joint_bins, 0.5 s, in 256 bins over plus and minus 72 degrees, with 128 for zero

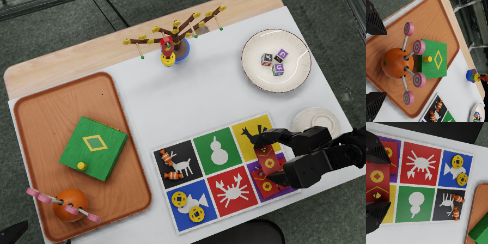R joints -12 -71 50 -128 7 16 51, 279 -150 69, 1 45 -89, 90 38 20, 67. L joints 97 42 24 -126 28 -17 -3, 129 320 90, 68 -29 -68, -39 -92 0, 95. Camera 150 39 877, 26 0 -96, -1 -100 0

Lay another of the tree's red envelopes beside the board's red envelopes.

128 133 127 134 126 131 144 64 128 128 128 128 128 128 128 224
